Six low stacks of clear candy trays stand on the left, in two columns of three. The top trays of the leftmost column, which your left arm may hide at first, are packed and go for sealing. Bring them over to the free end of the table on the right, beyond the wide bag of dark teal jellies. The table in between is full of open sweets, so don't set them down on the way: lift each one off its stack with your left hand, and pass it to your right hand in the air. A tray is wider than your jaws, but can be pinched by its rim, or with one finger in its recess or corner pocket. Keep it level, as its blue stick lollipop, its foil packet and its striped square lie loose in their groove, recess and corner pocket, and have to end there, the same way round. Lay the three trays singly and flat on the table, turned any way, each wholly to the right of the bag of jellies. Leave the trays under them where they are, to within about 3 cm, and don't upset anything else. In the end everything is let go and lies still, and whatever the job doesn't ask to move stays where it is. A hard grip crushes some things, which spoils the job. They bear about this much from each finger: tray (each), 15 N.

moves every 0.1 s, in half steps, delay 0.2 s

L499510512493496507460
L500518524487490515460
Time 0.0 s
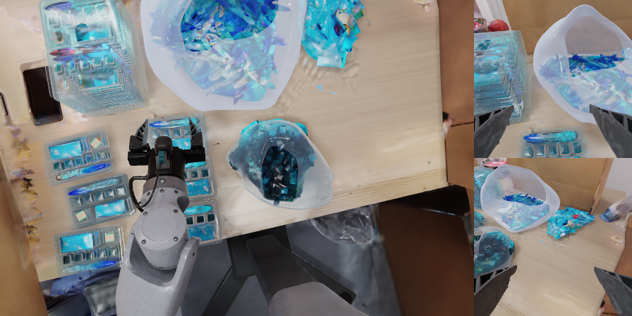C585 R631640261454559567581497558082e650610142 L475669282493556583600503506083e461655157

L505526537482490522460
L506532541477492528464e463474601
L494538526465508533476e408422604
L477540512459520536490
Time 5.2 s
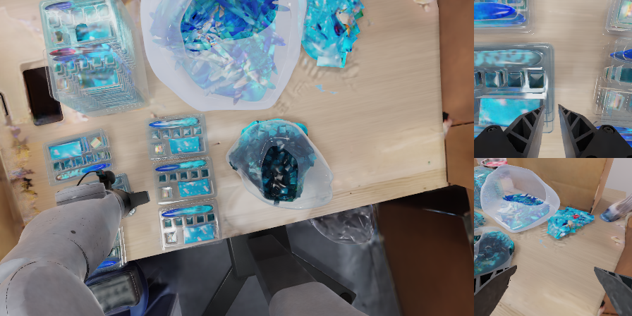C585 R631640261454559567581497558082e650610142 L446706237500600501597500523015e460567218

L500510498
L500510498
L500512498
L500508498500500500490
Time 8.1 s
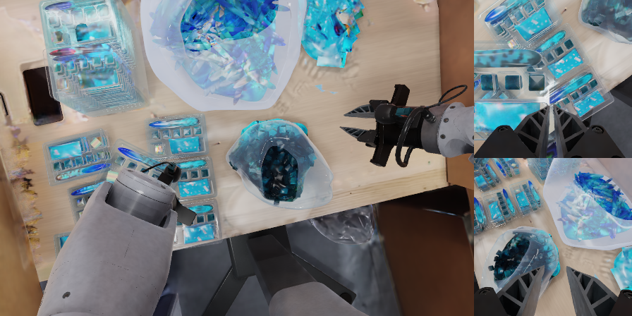C585 R558653278447582520532497595023e658592221 L475672240500600499587499451004e477540203

R437512510495484493500 L581478515502554500500
R455508508496490496500 L585484514500556500500e522496504
R478504504 L587490514500556500500e517502512
R492500501e487480507 L589496514500554498500
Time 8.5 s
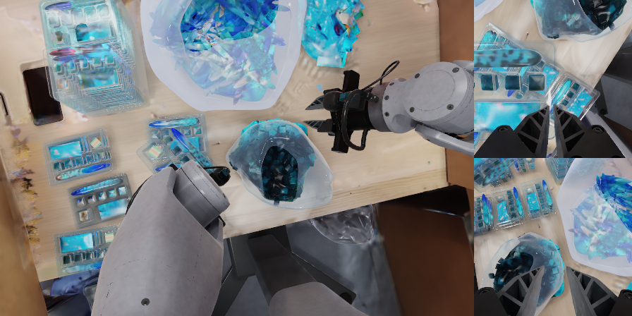C585 R544656281450586510519500598023e644587238 L489667242500600500565500424004e483537202

Re494478501 L589498514500556500500
R502498504 L589498512500556500500
L585500512500552500500
L581500511500550500500e526512522
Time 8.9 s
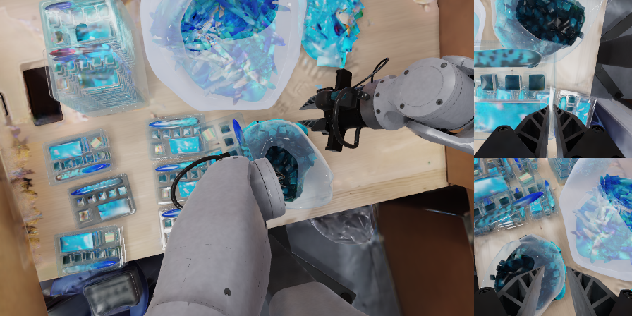C585 R541656282451587508517500598023e641584241 L508666245500600500525500403004e489538205

L567500510500544500500e518512520
Re494482499 L558498507500534500500
Re494480499 L540498506500524500500
L530500505500516500500
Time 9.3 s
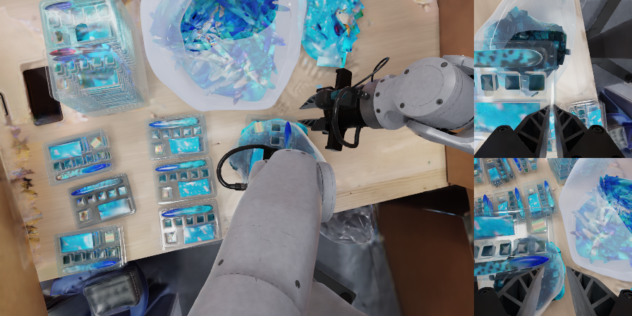C585 R541656282450586508517500598023e640584241 L523666247500600500493500400004e495540209

L514500501500508500500
L506500501
hold
hold
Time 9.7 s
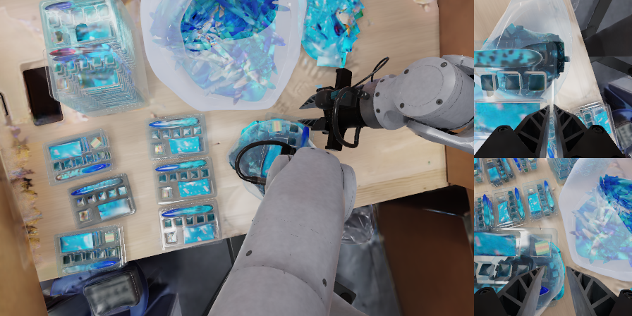C585 R541656282451587509517500598023e640582241 L528666247500600500483500401004e498540210

hold
hold
hold
R488512503
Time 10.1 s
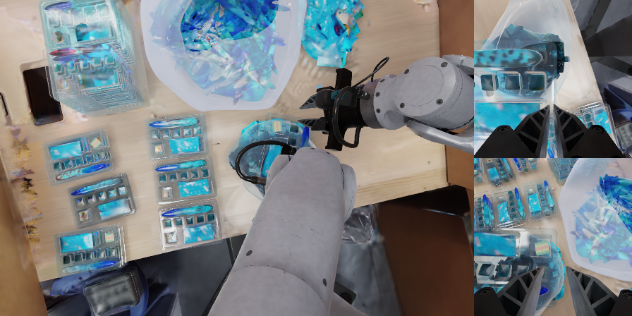C585 R541656282451587509517500598023e640581241 L528666247500600500483500401004e498540211

R476524504
R466540503
R460548502
R470542501
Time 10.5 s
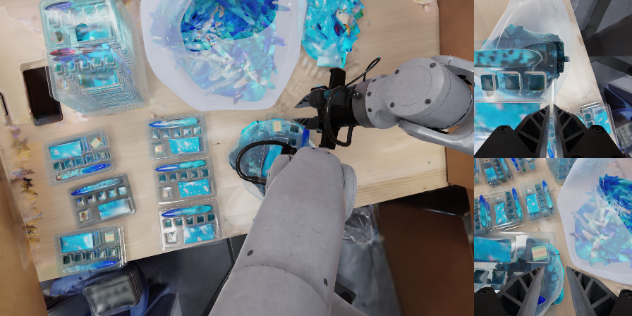C585 R538659283451586509518500598023e637582243 L528666247500600500483500402004e498540211

R480532498
R490516499500500500483
R496506498500500500483
R498500498500498500492e496492502
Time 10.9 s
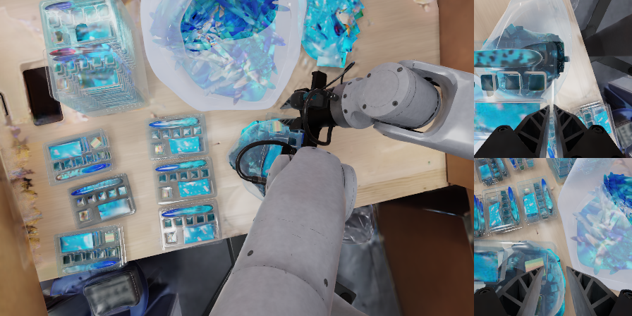C585 R533666284451587509518500598018e632585247 L528666247500600500483500402004e498540210

Re496492502
hold
hold
hold
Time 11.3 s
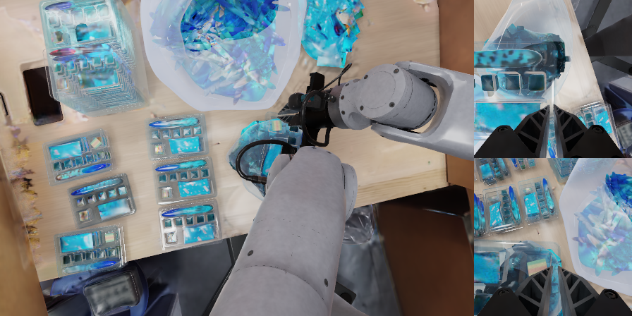C585 R533667283451587509517500599005e631584247 L528666248500600500483500402004e498540210

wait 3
L500500502500500500511
L502498504500500500511
L501486506500500500507
L501472508
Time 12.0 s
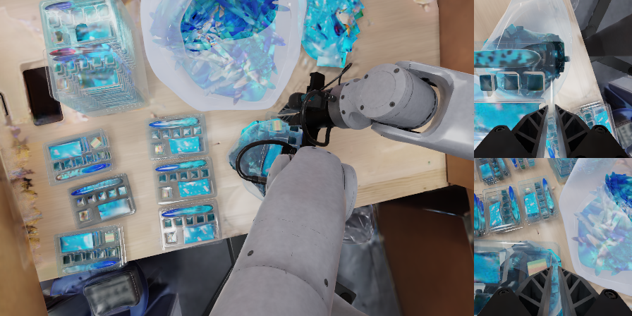C585 R533667284451587509517500599005e631584247 L528666247500600500483500402010e498540210

L501458510
L501452510
R518500504498506500500 L486450505504490498500
R535498509498514500500 L472450498504482500500e461478460
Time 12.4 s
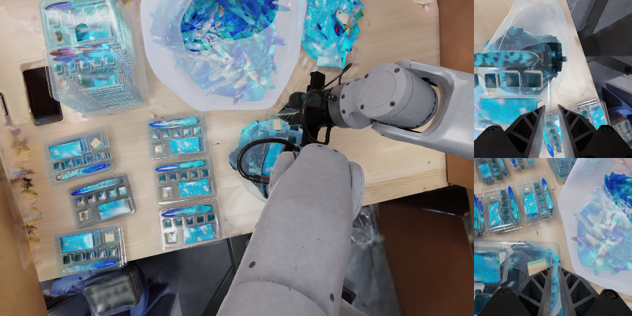C585 R533667284451587509517500599005e631584247 L528662247500600498482498402014e498538208

R565496520500524500500 L449472485502466500500e449486465
R582494523500530500500 L440492479502454498500
R608494530500538500500 L424506473502448500508
R623492535500544502500 L422510473502448500508
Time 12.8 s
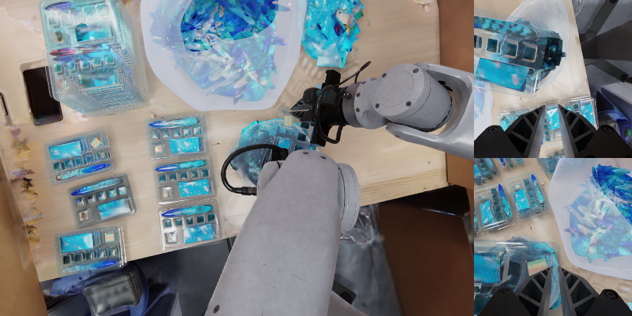C585 R539666286452587513525500597005e636584244 L523654245500600499495499400014e492535201

R633492538500548502500 L420512471500446500505
R635490538500550502500 L418512471500446500500e435506468
R635490538500548502500 L418512471502446500500e433508464
R637490538500548502500 L423512467500446500500
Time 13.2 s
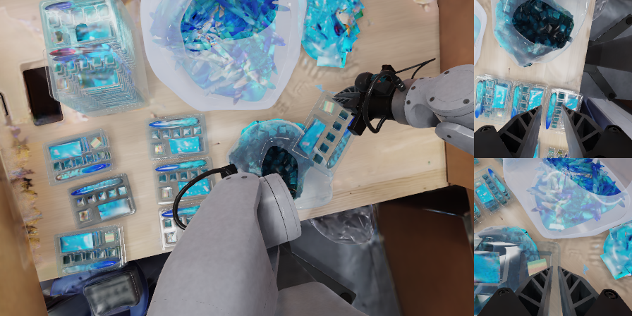C585 R565665294459587528556499583005e652588230 L506657238500600500537500407021e481533194

R637494540500550502500 L421512467500446500500
R637498542500552500500 L418512471502446500500
R632512546500552500500 L418512469500444500500
R626524551500552502500 L419512467500446502500e458510456
